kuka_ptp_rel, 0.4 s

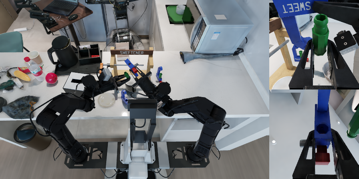R joints 55 104 -50 -71 -17 152, 303 26 355, 75 60 27, -50 79 -36, 21. L joints -28 94 -34 -71 -39 -1, 295 60 305, 39 -92 11, -92 -39 -6, 18. Camera -172 32 904, 55 -2 -84, -1 -100 1

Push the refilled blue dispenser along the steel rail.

R: PTP_REL {A1 -0.07, A2 0.05, A3 -0.05, A4 0.06, A5 0.06, A6 0.00}
R: GRIP(0.0)
L: PTP_REL {A1 -0.53, A2 2.46, A3 0.91, A4 -3.45, A5 0.52, A6 0.03}
L: GRIP(0.0)
